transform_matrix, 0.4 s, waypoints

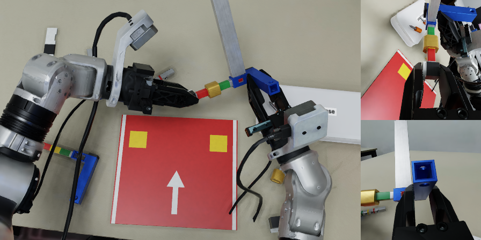R 395 -78 127, 81 58 12, 59 -81 0, 16. L 348 17 116, 21 -91 -35, -57 -40 72, 21. Camera 99 -29 689, 34 8 -94, 23 -97 0
right matrix: -0.097 0.585 0.805 0.395 -0.074 -0.811 0.580 -0.078 0.993 -0.004 0.122 0.127; gripper: 0.016
left matrix: 0.798 -0.566 0.208 0.348 -0.046 -0.402 -0.915 0.017 0.601 0.720 -0.347 0.116; gripper: 0.021

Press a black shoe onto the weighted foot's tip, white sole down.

right matrix: -0.098 0.587 0.803 0.394 -0.075 -0.809 0.582 -0.077 0.992 -0.003 0.123 0.127; gripper: 0.000
left matrix: 0.789 -0.582 0.197 0.352 -0.071 -0.405 -0.912 0.034 0.610 0.705 -0.361 0.131; gripper: 0.033
